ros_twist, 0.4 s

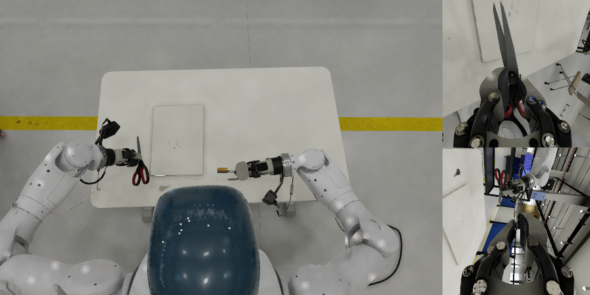R 368 -83 219, -19 98 -3, -17 0 99, 7. L 432 261 155, 28 -61 -74, 5 -76 65, 15. Camera 29 -18 1306, 36 -1 -93, 2 -100 2

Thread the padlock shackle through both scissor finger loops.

right_twist: {linear: {x: 0.000, y: 0.000, z: 0.000}, angular: {x: 0.00, y: 0.00, z: 0.00}}
right_gripper: {position: 0.000}
left_twist: {linear: {x: 0.029, y: 0.092, z: -0.067}, angular: {x: 0.47, y: 0.09, z: 0.02}}
left_gripper: {position: 0.000}
